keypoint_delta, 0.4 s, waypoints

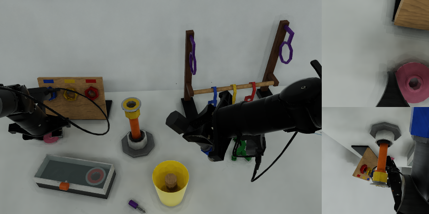R 46 428 349, -73 62 29, -26 13 -96, 22. L -322 566 464, -4 94 35, 99 0 11, 45. Camera 579, -3 71 70, 100 4 0

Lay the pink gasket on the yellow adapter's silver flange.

R500500500494503479505497520 L500491498494500497506500499
